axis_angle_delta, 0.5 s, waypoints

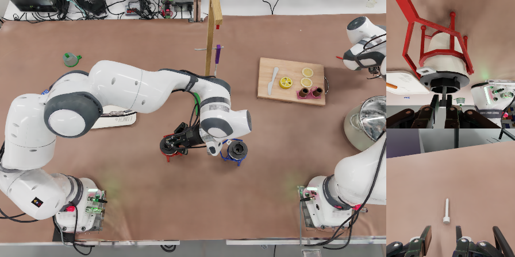R 596 -886 60, -15 -69 -71, -98 22 0, 36. L 188 126 152, -1 78 -62, -100 0 0, 12. Camera -92 24 1045, 36 1 -93, 0 -100 -1

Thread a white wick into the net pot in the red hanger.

right position: 0.0 0.0 0.0; rotation: -0.99 0.14 -0.08 0.1; gripper: 3.6
left position: 0.0 -0.3 3.9; rotation: -0.35 -0.07 0.93 0.3; gripper: 0.0
